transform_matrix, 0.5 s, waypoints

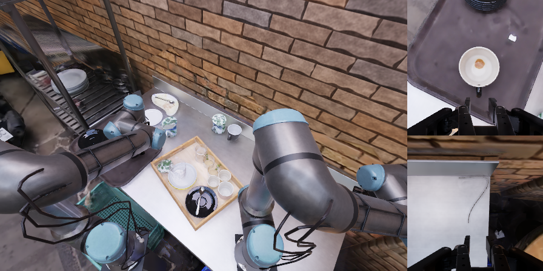R 156 -678 153, 0 0 -100, -59 -81 0, 30. L 462 267 112, 3 13 -99, 98 -19 0, 34. Camera -129 -56 958, 62 1 -79, 2 -100 1
right matrix: 0.805 -0.593 -0.002 0.156 -0.593 -0.805 -0.001 -0.678 -0.001 0.002 -1.000 0.153; gripper: 0.030
left matrix: 0.189 0.982 0.027 0.462 0.972 -0.191 0.135 0.267 0.137 0.001 -0.991 0.112; gripper: 0.034

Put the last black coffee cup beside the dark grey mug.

right matrix: 0.805 -0.593 -0.003 0.155 -0.593 -0.805 0.001 -0.679 -0.003 0.001 -1.000 0.151
left matrix: 0.173 0.985 0.023 0.465 0.975 -0.174 0.135 0.276 0.138 0.000 -0.991 0.056
